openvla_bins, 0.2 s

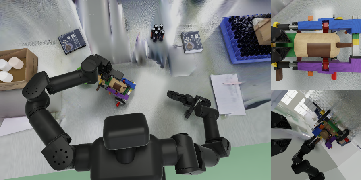R 223 28 1126, -94 -33 -1, -15 46 -87, 22. L -182 -76 1130, -1 29 96, -48 84 -26, 10. Camera 1224, -1 -30 -96

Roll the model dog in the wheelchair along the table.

128 128 128 128 128 128 53 125 128 128 128 126 123 0
